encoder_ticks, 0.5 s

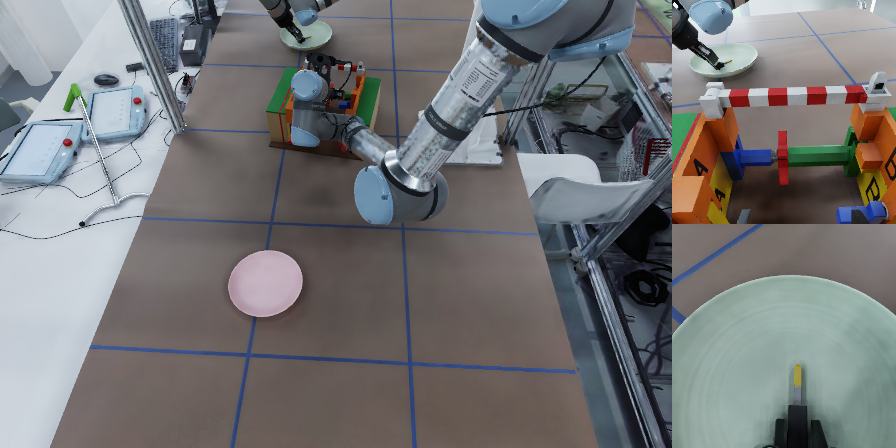R joints 61 -53 55 -104 122 158, 608 -583 21, -41 -31 -86, -61 79 0, 23. L joints -38 -133 -71 -163 -133 4, 460 -21 165, -11 -75 -65, -99 16 -3, 76. Camera 377 1112 1026, 3 -58 -82, -100 -4 0
2744,1446,2677,864,3433,3843,23,1614,529,1238,195,535,2091,76

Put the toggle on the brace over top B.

2757,1439,2719,820,3431,3829,0,1614,529,1238,195,535,2091,76
